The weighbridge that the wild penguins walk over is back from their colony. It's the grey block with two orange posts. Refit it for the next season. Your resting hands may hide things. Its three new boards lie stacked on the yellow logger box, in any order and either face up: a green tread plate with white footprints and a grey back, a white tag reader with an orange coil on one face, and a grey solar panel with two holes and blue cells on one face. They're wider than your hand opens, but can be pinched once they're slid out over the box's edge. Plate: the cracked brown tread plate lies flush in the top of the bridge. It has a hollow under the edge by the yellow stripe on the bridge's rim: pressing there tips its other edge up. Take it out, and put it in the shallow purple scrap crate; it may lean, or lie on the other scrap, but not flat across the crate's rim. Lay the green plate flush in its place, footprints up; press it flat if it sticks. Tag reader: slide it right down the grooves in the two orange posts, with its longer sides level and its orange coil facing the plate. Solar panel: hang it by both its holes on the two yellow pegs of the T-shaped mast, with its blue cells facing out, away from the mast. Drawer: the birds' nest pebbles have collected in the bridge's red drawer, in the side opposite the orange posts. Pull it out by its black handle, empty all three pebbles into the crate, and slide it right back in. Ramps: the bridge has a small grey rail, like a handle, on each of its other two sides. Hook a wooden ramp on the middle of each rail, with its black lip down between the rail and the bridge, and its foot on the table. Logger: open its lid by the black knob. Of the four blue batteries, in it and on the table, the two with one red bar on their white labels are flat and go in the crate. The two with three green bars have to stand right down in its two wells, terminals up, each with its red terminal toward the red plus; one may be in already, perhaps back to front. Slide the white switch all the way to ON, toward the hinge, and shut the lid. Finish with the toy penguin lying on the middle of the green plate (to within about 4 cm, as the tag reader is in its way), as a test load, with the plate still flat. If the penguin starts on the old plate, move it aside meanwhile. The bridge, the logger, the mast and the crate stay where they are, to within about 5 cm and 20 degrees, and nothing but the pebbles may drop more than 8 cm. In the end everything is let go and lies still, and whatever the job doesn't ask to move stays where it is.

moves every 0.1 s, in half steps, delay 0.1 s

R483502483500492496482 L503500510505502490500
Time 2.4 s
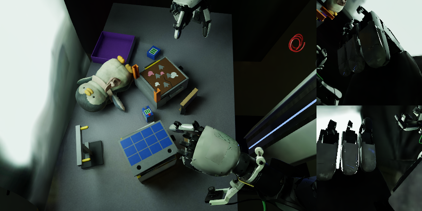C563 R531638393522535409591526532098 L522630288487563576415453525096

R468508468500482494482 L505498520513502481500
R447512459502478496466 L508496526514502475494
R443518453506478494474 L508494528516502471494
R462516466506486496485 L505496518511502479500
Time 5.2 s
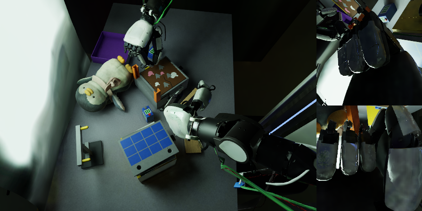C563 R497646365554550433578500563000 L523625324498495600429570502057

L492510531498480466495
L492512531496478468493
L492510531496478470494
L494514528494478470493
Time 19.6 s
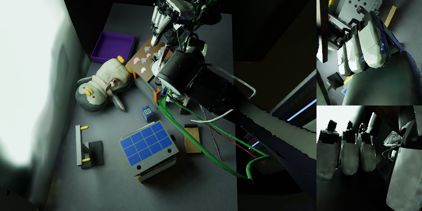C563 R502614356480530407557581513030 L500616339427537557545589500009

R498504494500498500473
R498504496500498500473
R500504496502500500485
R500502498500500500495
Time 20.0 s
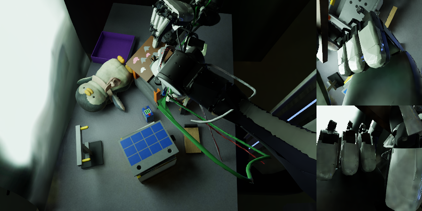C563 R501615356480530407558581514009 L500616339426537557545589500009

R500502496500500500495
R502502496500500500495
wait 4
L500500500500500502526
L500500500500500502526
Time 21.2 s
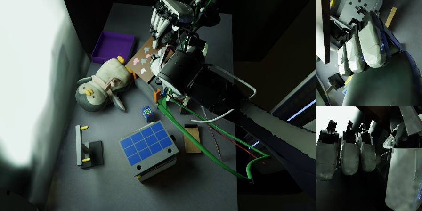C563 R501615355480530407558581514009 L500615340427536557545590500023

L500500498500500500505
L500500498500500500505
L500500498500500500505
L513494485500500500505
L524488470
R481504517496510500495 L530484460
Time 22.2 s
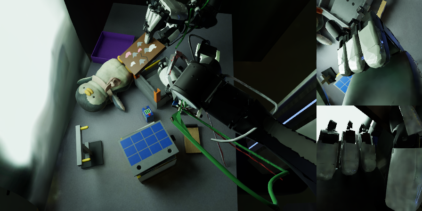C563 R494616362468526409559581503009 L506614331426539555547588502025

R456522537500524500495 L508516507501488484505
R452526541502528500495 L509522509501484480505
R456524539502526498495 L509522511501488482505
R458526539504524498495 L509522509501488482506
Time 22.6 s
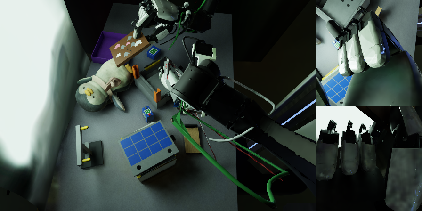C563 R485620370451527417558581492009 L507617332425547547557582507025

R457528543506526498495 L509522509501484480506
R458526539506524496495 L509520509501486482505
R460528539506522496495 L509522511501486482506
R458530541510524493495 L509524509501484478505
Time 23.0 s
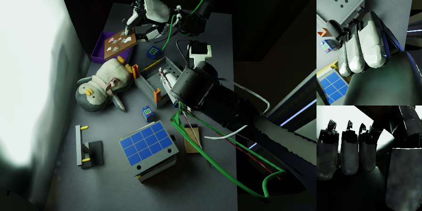C563 R477626379438532428558580486009 L508622333427557539566574515027

R462528536508522494495 L511520509501486482505
R462530534509520491495 L511522509501486482506
R460536541515520487495 L513524509501484478506
R468532532511516487495 L511520509501488480505
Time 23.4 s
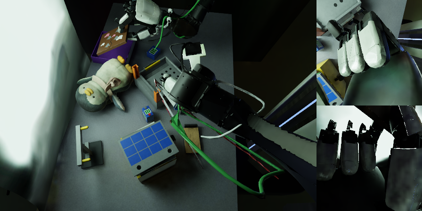C563 R469632388430541442560579483009 L510626333432567530573564523028

R470534534513516487496 L511522511501486480506
R468540538519516483496 L513526511501482476505
R476532526513510485496 L513520511501488482505
R479526521509508487496 L513520511501486480506
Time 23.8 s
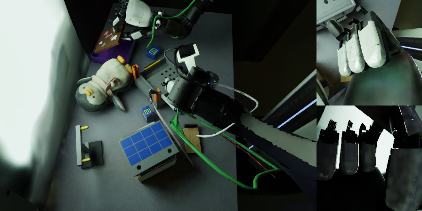C563 R463639396429554455566574485009 L512631334440576523579553532029

R478526525513510487496 L513526511498480474506
R485518517509506489496 L517532513498480472506
R494506502 L517530515500480472506
L517532515500478470506
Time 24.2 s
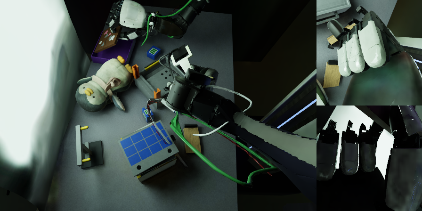C563 R460643400431562463570570486009 L515636336452586514582539543031

L515532515498478470506
L515532517498478470506
L515532519498478472506
L513532517498476472506
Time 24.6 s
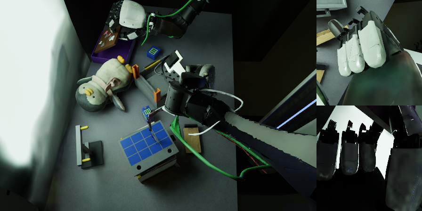C563 R460643400431562463570570486009 L518642337469595506580522556033

L511530517500478474505
L507520514501486484505
L507516512499490486505
L509516511499488484500
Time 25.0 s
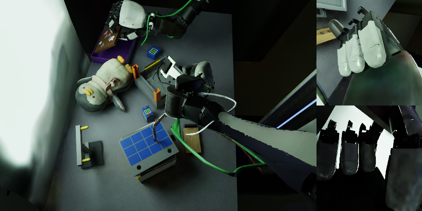C563 R460643400431562463570570486009 L519647339483599502574511566034

L507516512499488486500
L507514510499490488500
L505512510501492488500
L505514510501490488500
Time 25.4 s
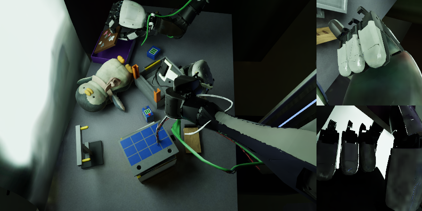C563 R460643400431562463570570486009 L521650341493600501569505572035

L507514510499490486500
L506510508500494492500
L502504508
L502500504
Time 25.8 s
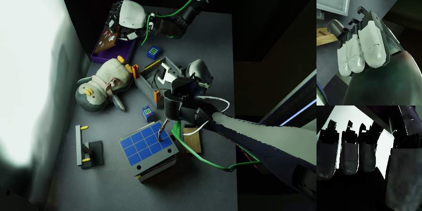C563 R460643400431562463570570486008 L521652341499600500565500576035

L502500504
L502500504
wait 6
R502518502500500502496
R502530502
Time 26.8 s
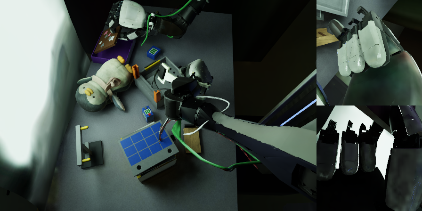C563 R460643400431562463570570486008 L521652342499600500565500576035

R506534502500500502496
R506532498
R504524498500498502496
R504520500
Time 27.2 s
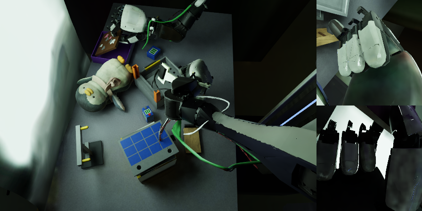C563 R460648400430561462569571486008 L521652342499600500565500576035

R504518502
R504518500
R502518500
R502516500
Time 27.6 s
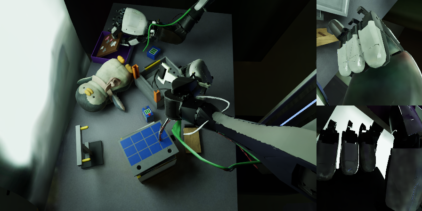C563 R460651400430560462569572487008 L521652342499600500565500576035

R502512500
R502508500
R502504502500500502518
R502504502500500502518
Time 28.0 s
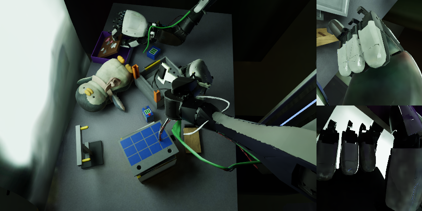C563 R460653399430560462568572487009 L521652342499600500565500576035

R502502502500500500512
R502504502500500500508
R502504502500500500506
R502504500500500500505
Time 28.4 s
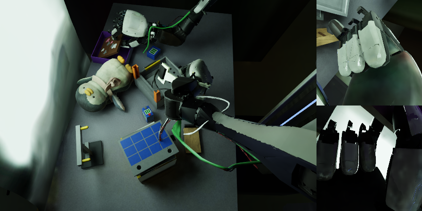C563 R460653400429560462568572487015 L521652342499600500565500576035

hold
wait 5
R512490497500500500506
R524478497500500500506
R528470492500500498508
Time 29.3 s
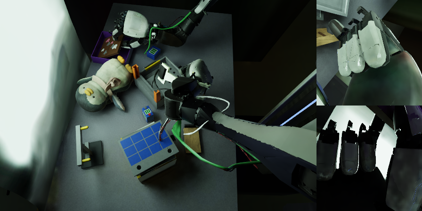C563 R462652399429560462568572487017 L521652342499600500565500576035

R526464500500500500507
R514448505498500502506
R504436506498502502505
R498452506498502500505
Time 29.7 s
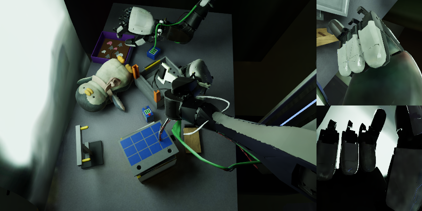C563 R467646397430560462568572488020 L521652342499600500565500576035

R498478506
R500498504
hold
hold
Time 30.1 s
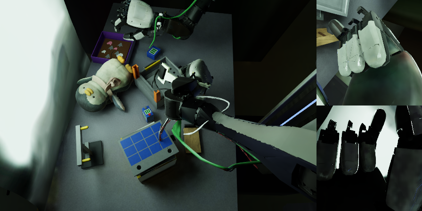C563 R466641398429559462568572486020 L521652342499600500565500576035

hold
hold
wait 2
R516494507496492498505 L502516498
R533488512492484495505 L504534498500502500500
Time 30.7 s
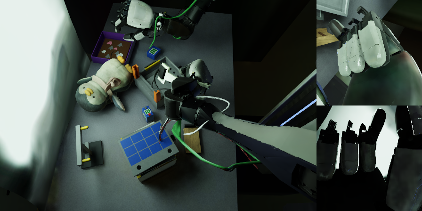C563 R467641398430559460568572486020 L522653342499600501565500576035

R552480527489478491508 L509534491
R562474538487476491507 L513522485
R540478536496486494506 L507508490
R538478536498488492508 L515506483
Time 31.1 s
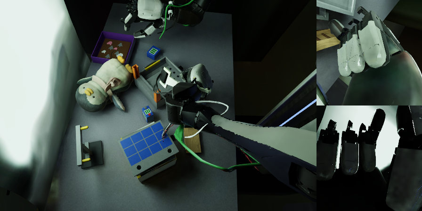C563 R477639401441559445575566490023 L523657342499600502566500575035

R554476529489480489508 L521506477
R550484525493482488507 L521506477
R547478539497488488509 L515500479
R556476535493486484508 L513498479
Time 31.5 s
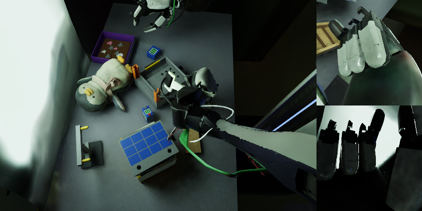C563 R486636404453558434580559495027 L527658339500600500567500575035

R552480533497486486507 L513500479
R552478537499488486508 L505484486
R558476536497486482508 L498466492
R552480535499488482507 L494464496
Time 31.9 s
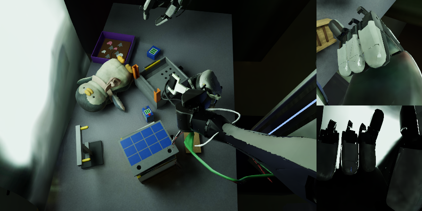C563 R497633409467558426587549500031 L529657336500600500566500575035

R546480537503492484506 L494478496
R544482531503492484506 L498492494
R540486526503492486505 L498498496
R529488522503494490505 L498500496
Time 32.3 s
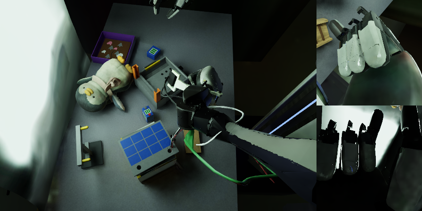C563 R507630414480561423592538505034 L529653336500600501566500575035

R519492515502496494500 L498500496
R517492511502498494500 L498498496
R517494509502498494500
R517494509502498494500
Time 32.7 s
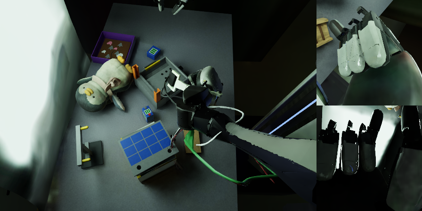C563 R511629416485562423594533507034 L529653336500600500566500575035

R515496509502498494500
R512496507500496494500
R512496507500496494500
R512496507502498494500
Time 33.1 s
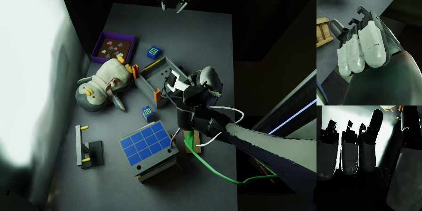C563 R514628417489562422596528509034 L529653336500600500566500575035

R504496508
R500496506
hold
hold
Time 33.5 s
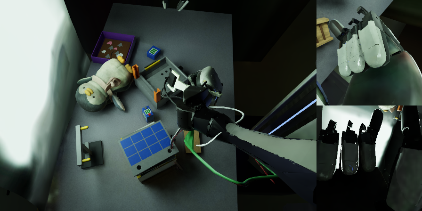C563 R515627418490563423596526509034 L529653336500600500566500575035

L489488487498492496500
L478474471498482492500
L463460456500474492505
L457454447499468490505
L452450443499464490505
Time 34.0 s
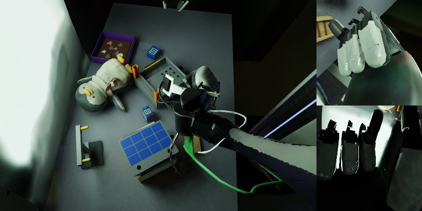C563 R515627418491563423596526509034 L525648330506600499556498583035

L450450443502462492505
L446452441502462494505
L442454437502462494505
L440462440502464498506
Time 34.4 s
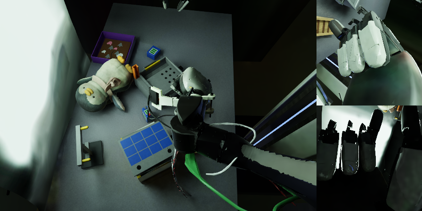C563 R515627418491563423596526509034 L516639320514599501534494594036

L440470444500468502506
L453478453500474502505
L451484455500476506505
L447488449498474506505
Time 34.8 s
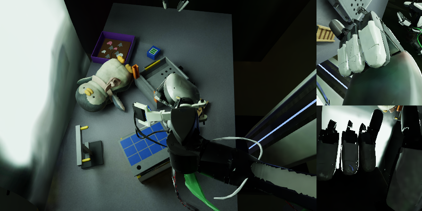C563 R515627418491563423596526509034 L506633310513599505515493599037

L447490449498474506505
L447494447498474506506
L445498445498474506505
L447498447496474506505
